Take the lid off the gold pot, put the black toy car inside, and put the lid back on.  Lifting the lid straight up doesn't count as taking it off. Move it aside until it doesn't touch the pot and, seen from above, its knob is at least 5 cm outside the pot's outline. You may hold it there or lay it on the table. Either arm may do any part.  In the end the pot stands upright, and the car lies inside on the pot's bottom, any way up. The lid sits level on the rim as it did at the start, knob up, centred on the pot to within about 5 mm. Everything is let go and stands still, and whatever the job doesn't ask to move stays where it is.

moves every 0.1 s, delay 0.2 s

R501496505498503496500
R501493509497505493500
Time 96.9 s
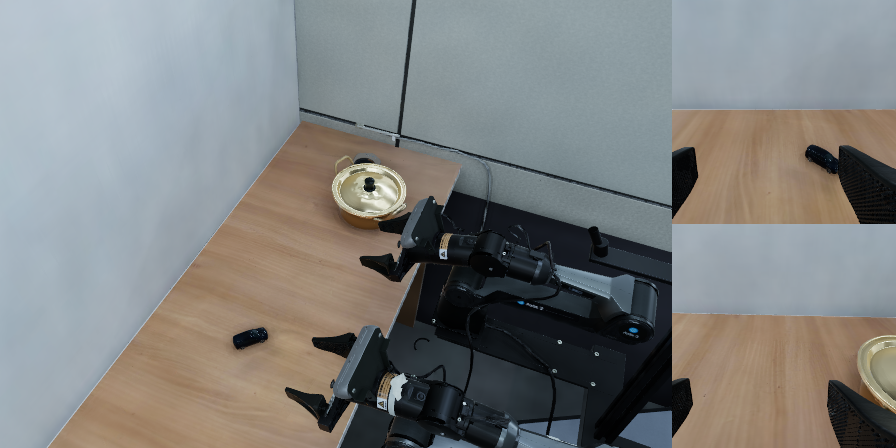C548 R515716433413532538539499592091 L485710364410521539540499592091

R501487517494509488491
R500484522492511486491
R499484527491513484490
R499486530490513483494
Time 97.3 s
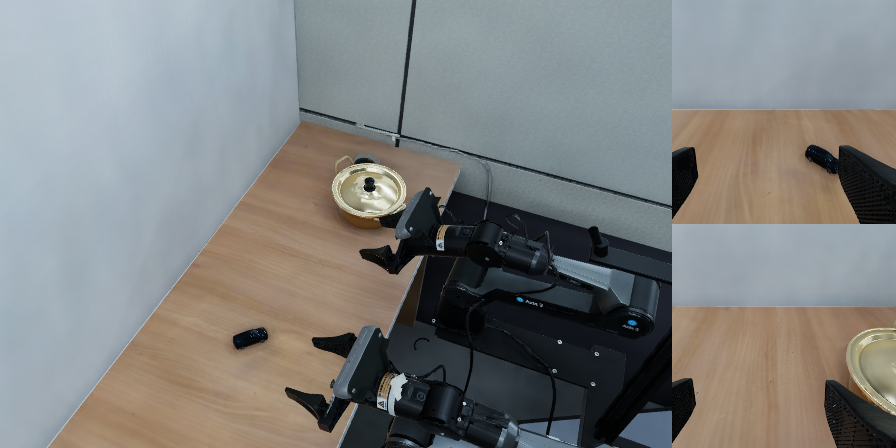C548 R515713437421544542546499589083 L485710364410521539540499592091

R498489533489514483491
R498491534488513483493
R497494536488513484491
R497497538487513484494
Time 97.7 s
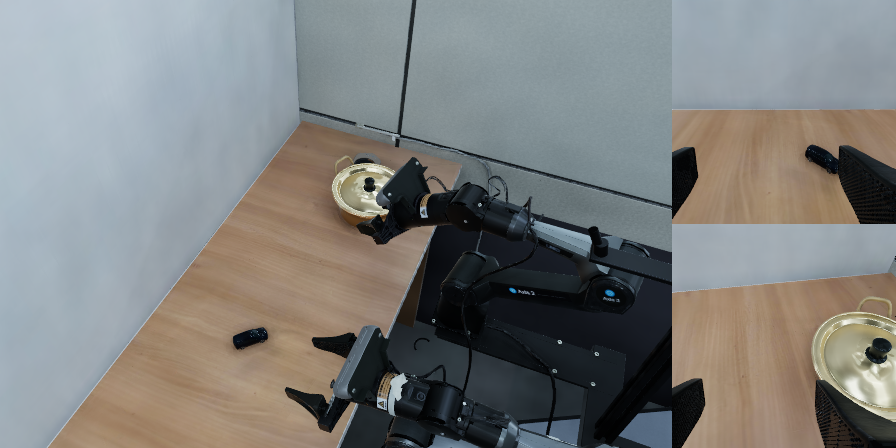C548 R514709447438563546559499581071 L485710364410521539540499592091

R498501540486513485491
R500504542486513485493
R502507542485513486491
R503510542485513487494
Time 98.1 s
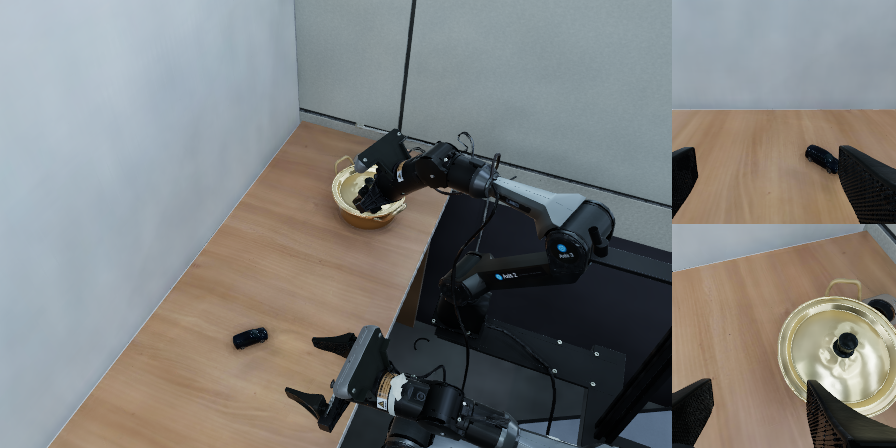C548 R513708462460582542572499570058 L485710364410521539540499592091

R503509528489509491500
R504509525491507493495
R505510524491507493495
R505509521492506494500
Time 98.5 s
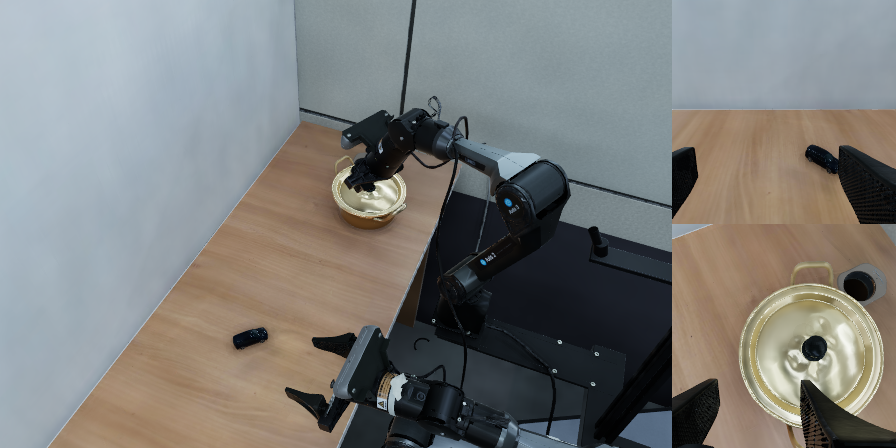C548 R513711471473590535578499563052 L485710364410521539540499592091

R505508519493506495500
R505508516494505496500
R505507515494505496500
R504506511495504497500
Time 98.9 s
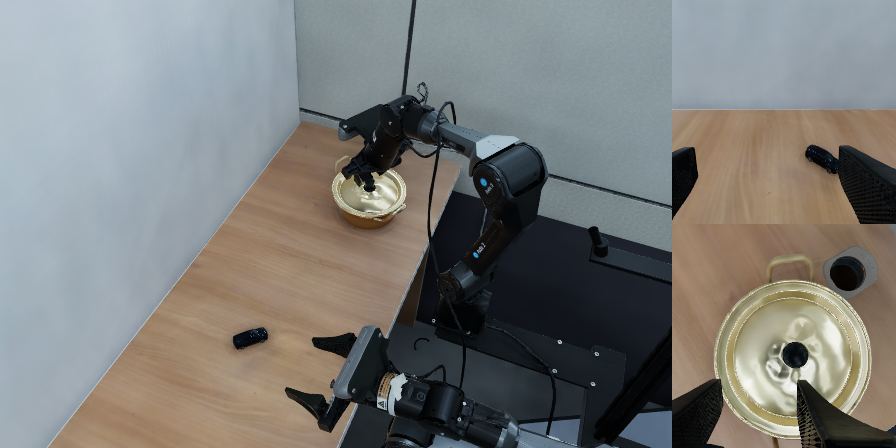C548 R514715479481594528582499557050 L485710364410521539540499592091

R504505510496503498495
R504505509497503498495
R503504508497503498500
R503504508497502498500
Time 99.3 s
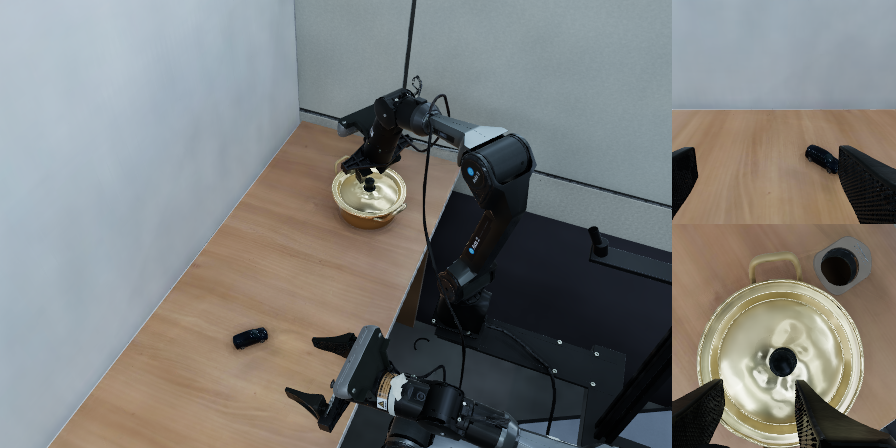C548 R515716481484595526583499555046 L485710364410521539540499592091

R504504508496503498500
R504504508497503498500
R503503505498502499500
R502501503
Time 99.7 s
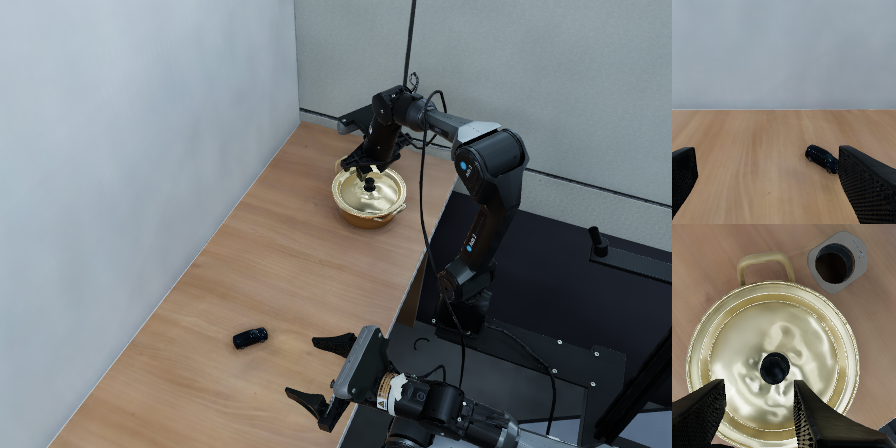C548 R516718484487596523585499553046 L485710364410521539540499592091

R502500502
R502500502
R502500502
R502500502
R501500501
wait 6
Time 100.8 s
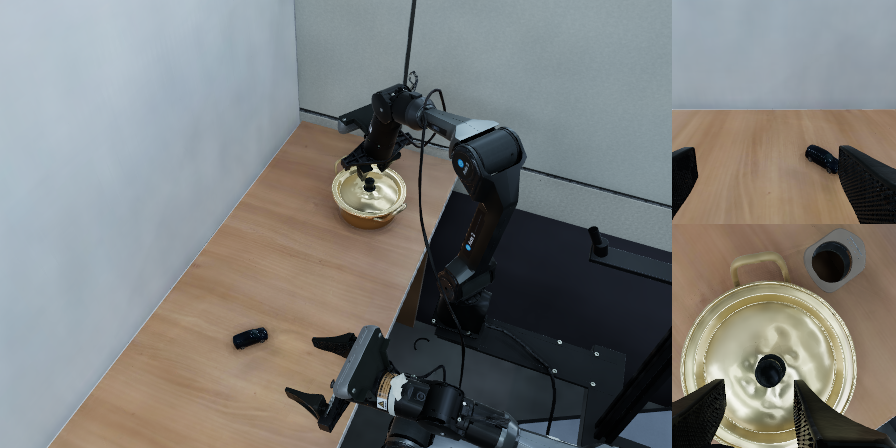C548 R516718484487597522585499553046 L485710364410521539540499592091

hold
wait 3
R500508502
R500516504
R499522505
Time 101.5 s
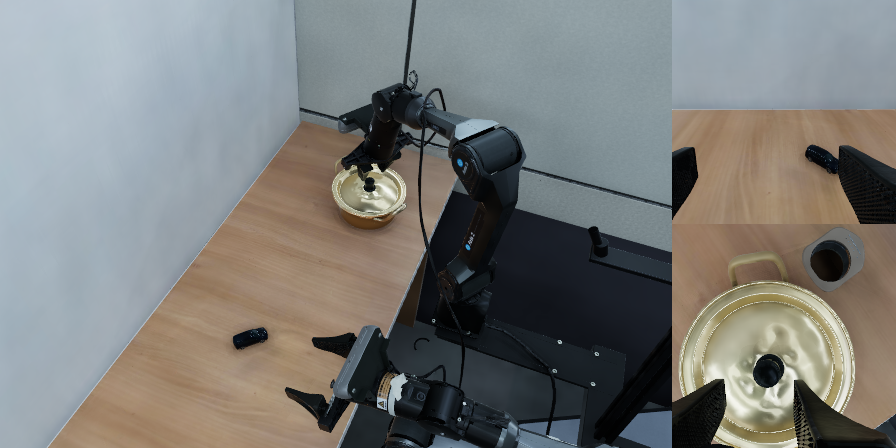C548 R516718484488597522585499552046 L485710364410521539540499592091

R499524505
R499521504
R499519504
R499515503
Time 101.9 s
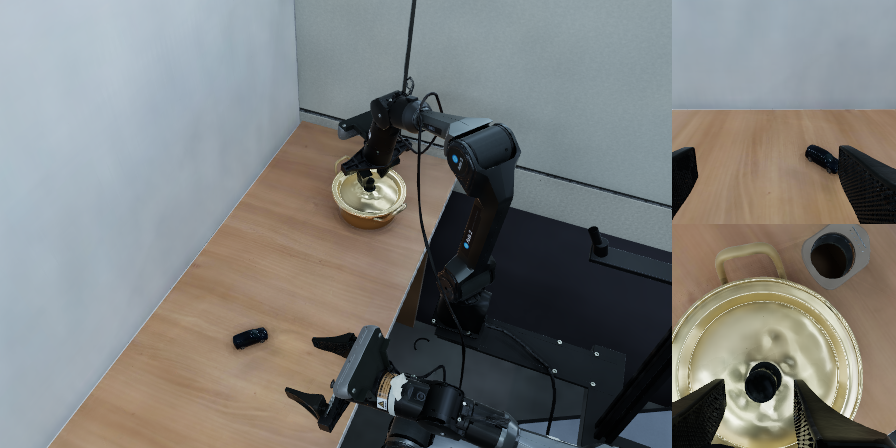C548 R516725486488597522586499552046 L485710364410521539540499592091

R499513502
R499510501
R500508501
R500506501500499500460
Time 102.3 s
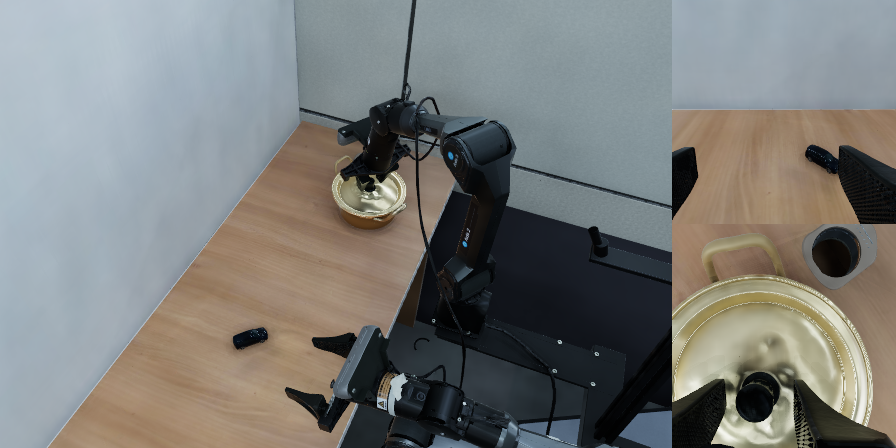C548 R516729487488597522586499552046 L485710364410521539540499592091

R500504500500499500460
R500503499500499500470
R499503499500499500478
R499503499500499500478
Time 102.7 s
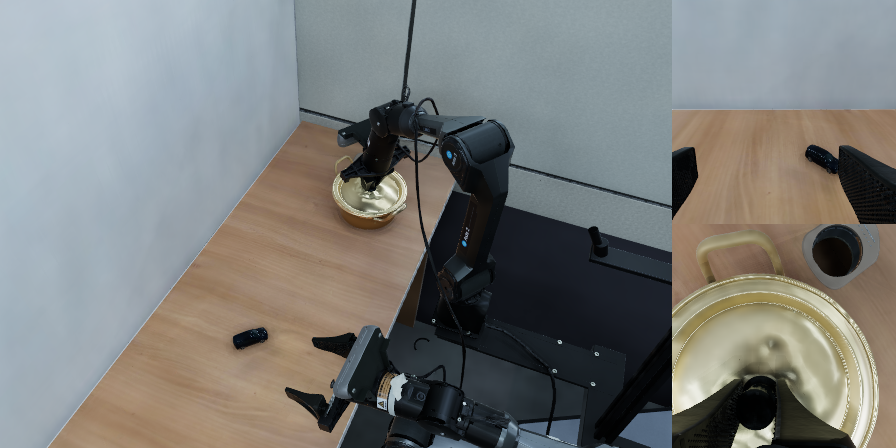C548 R516730487488597522585499552022 L485710364410521539540499592091

R500503500500499500478
R499490499
R499477499
R493463493500496500490
R487452486501493501490
R478463476502489501490
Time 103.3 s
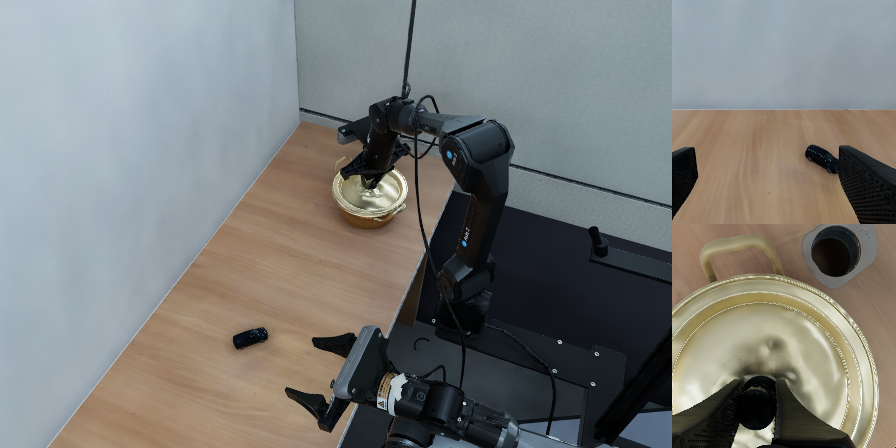C548 R516725487489597520586499552022 L485710364410521539540499592091

R471480469501485501490
R469492466501484501490
R469496466500484501490
R470498464500484500490
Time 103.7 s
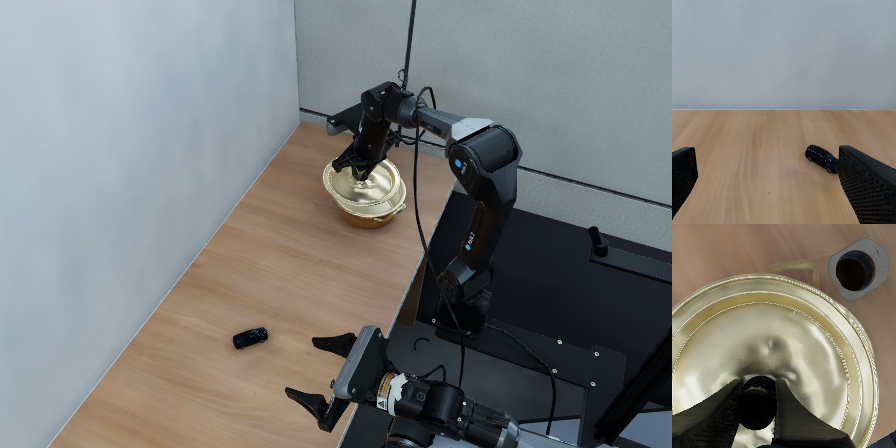C548 R508716479485597520578499563022 L485710364410521539540499592091

R470499464500484500490
R470499464500484500490
R471499464501484501490
R471498465501485501490
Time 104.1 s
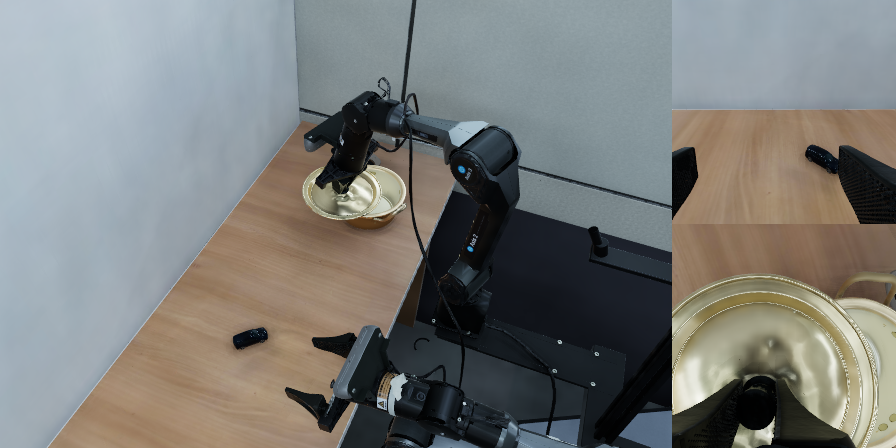C548 R497716468482597516565499576022 L485710364410521539540499592091

R470500465500485501490
R470501466500485501490
R470502468500485501490
R475515475501488501490
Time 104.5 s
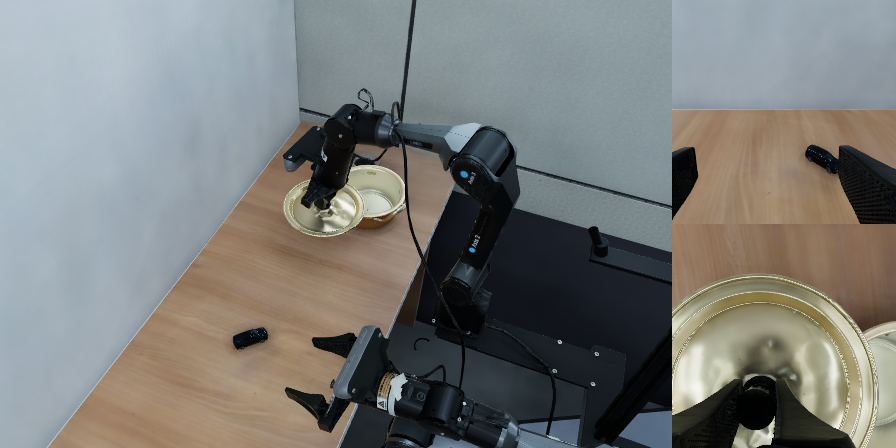C548 R488716457480597513550499586022 L485710364410521539540499592091

R479527481501490501490
R485528487501493502490
R491533492501496501490
R495537496
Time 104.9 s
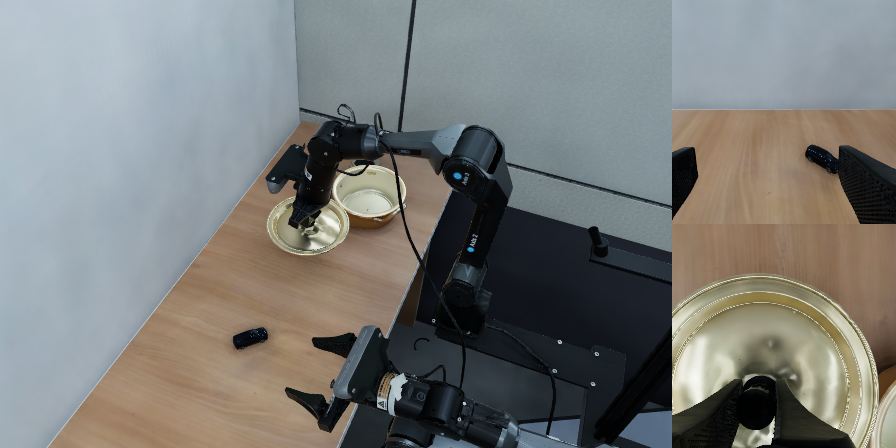C548 R481723450479597510541499591022 L485710364410521539540499592091

R497529498
R498528499
R497528499
R497528499
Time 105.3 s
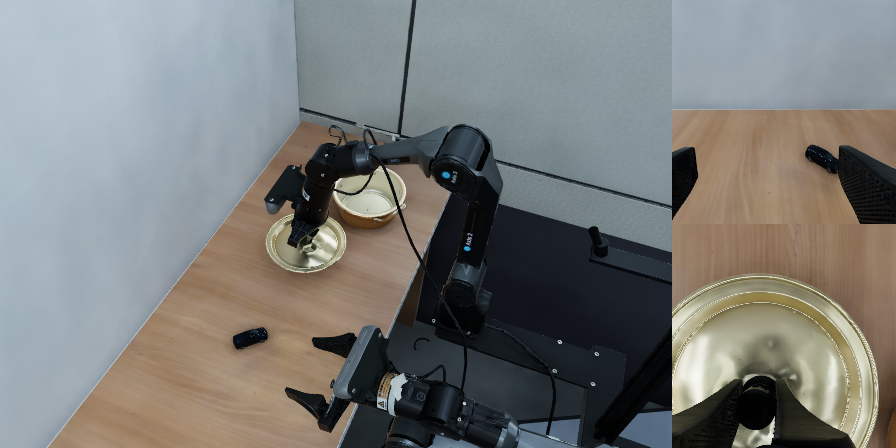C548 R481733449479597510539499592022 L485710364410521539540499592091

R498525499
R498519499
R498516499
R499512499
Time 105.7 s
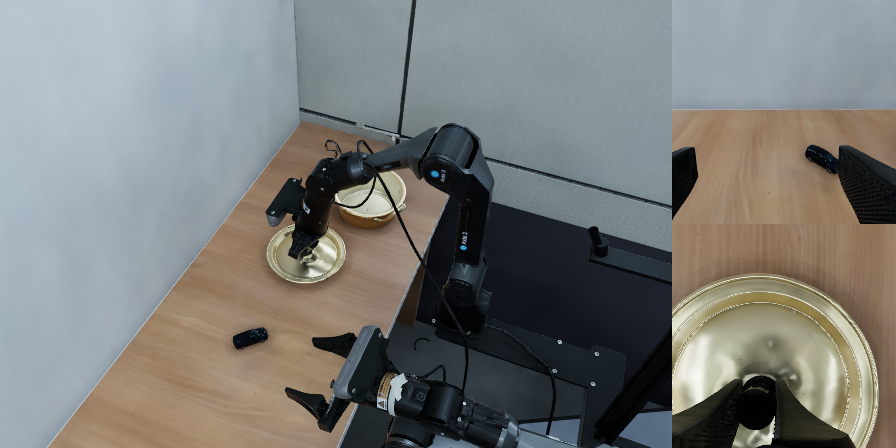C548 R481742449479597510539499592022 L485710364410521539540499592091

R499510499
R499506499501499501522
R499504499501499501522
R500502499500499501517
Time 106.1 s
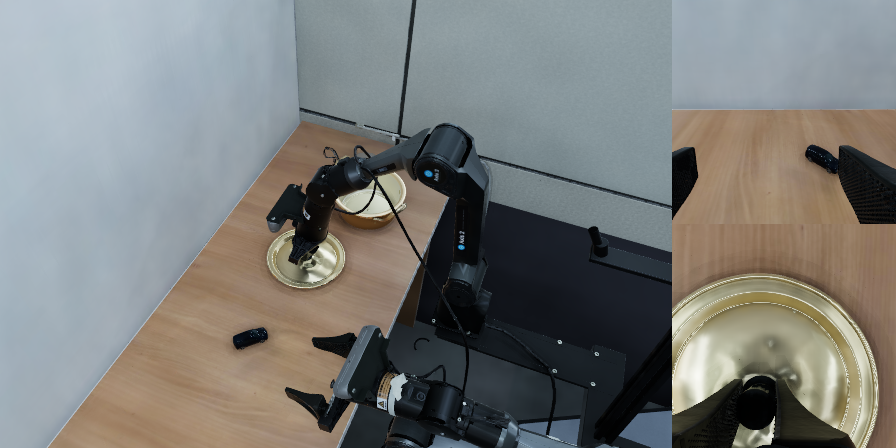C548 R481745449478597510539499592026 L485710364410521539540499592091

R501502498
R501503498
R501503498
R504491497
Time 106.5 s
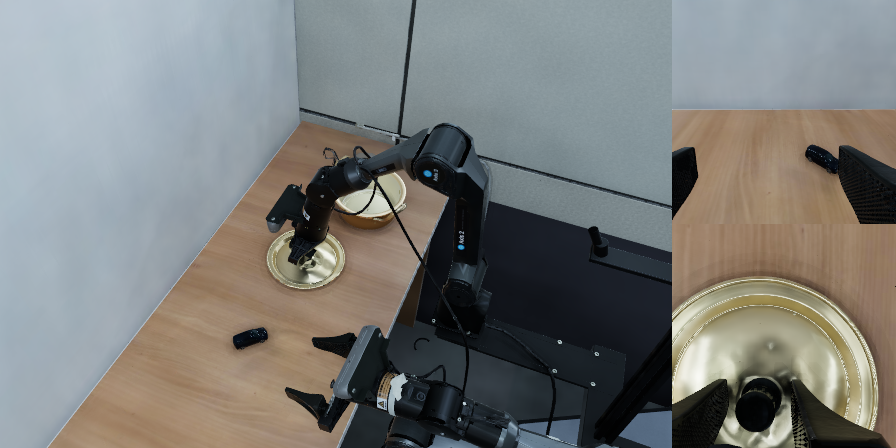C548 R480745449478597510539499592043 L485710364410521539540499592091

R507479496
R512463494
R513452493
R504465486501495500500
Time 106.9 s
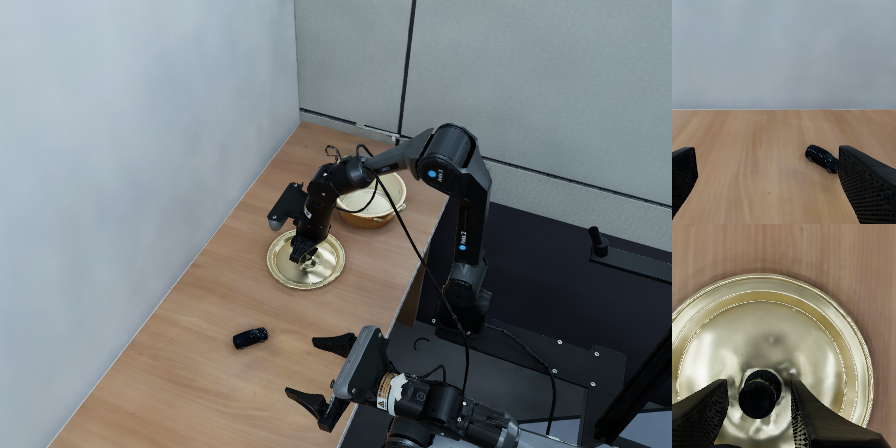C548 R482740448478597510539499592043 L485710364410521539540499592091

R494482479501491499500
R485496469500485498500
R481499463500483498500
R484501469500485498500
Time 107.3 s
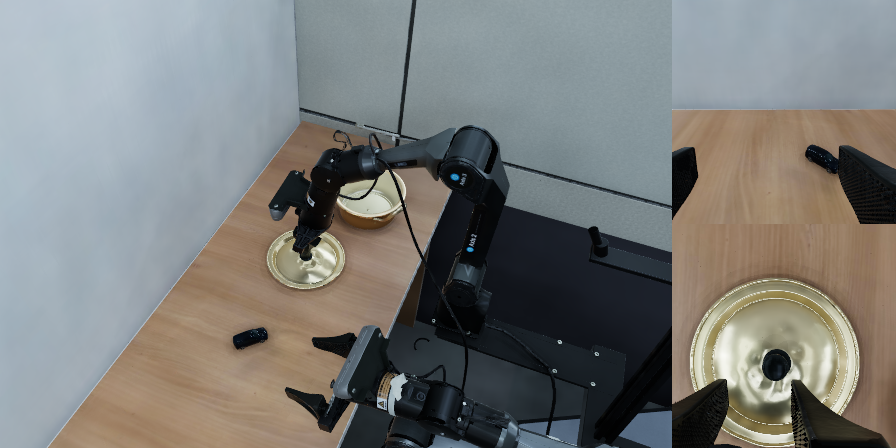C548 R481731443478597509533499594043 L485710364410521539540499592091

R484502468500485498500
R482502466500483498500
R483501469500485498500
R482501466500484498500
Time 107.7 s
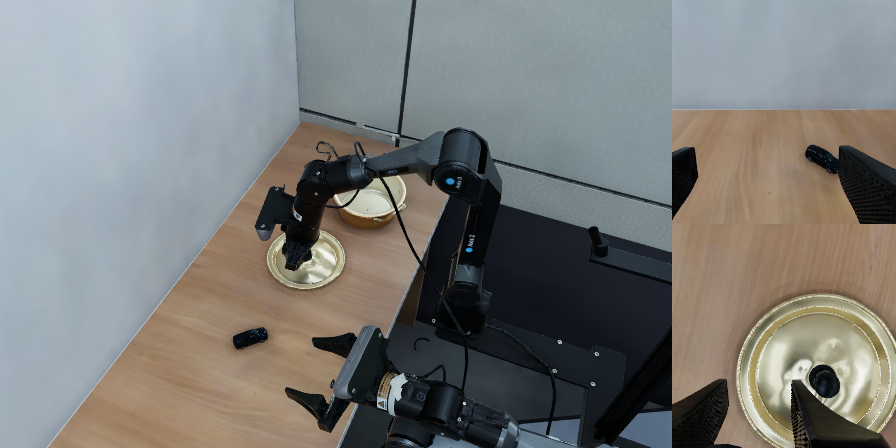C548 R475732432479598505516498599043 L485710364410521539540499592091

R481502463500483498500
R484502468500485498500
R483502466500484498500
R482502464500483498500
